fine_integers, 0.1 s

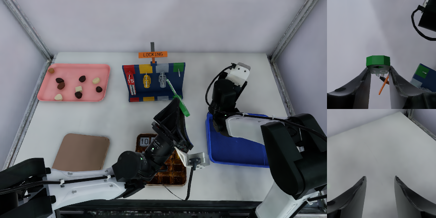R 487 -284 138, 86 -50 -13, -51 -86 -1, 37. L 278 -63 311, 68 -62 40, 9 -47 -88, 26. Camera 27 -23 737, 49 1 -87, 1 -100 0
48709,-28362,13835,20548,-5650,18119,3691,27822,-6313,31057,-8042,12882,-22264,2557

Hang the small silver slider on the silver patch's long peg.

50295,-31715,13967,20170,-5944,18002,3728,29479,-7787,30919,-9451,11846,-22444,0
